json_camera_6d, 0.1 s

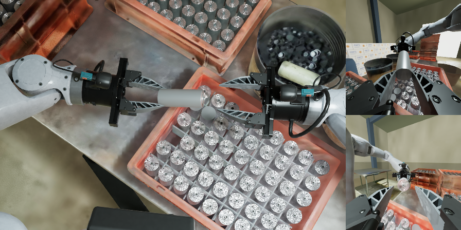R 100 -33 746, -99 -11 5, 12 -95 28, 48. L -23 -34 785, 99 12 2, -11 95 -29, 32. Camera 999, 0 -29 -96
{"right": {"position": [0.100, -0.033, 0.746], "rotation": [-0.021, -0.289, -0.957, 0.117, -0.951, 0.285], "gripper": 0.048}, "left": {"position": [-0.023, -0.034, 0.785], "rotation": [0.054, -0.285, -0.957, -0.109, 0.951, -0.289], "gripper": 0.032}}

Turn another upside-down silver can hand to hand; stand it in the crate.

{"right": {"position": [0.089, -0.031, 0.749], "rotation": [-0.017, -0.292, -0.956, 0.112, -0.951, 0.289], "gripper": 0.048}, "left": {"position": [-0.023, -0.034, 0.785], "rotation": [0.055, -0.286, -0.957, -0.109, 0.951, -0.291], "gripper": 0.020}}
